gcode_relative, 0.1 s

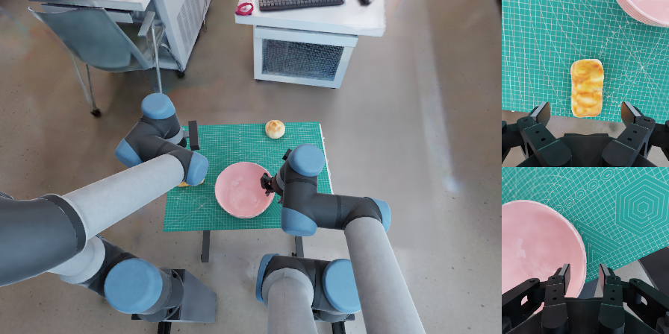R 270 -101 143, 11 18 -98, -49 -85 -22, 36. L 403 206 125, 0 0 -100, -99 -15 0, 85. Camera -84 -38 973, 48 1 -88, 0 -100 -2

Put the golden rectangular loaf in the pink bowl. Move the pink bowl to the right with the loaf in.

T1 G91 G1 X0.1 Y-0.5 Z0.4 A0.0 B0.0 C0.0 S35.7
T2 G91 G1 X0.1 Y0.1 Z0.4
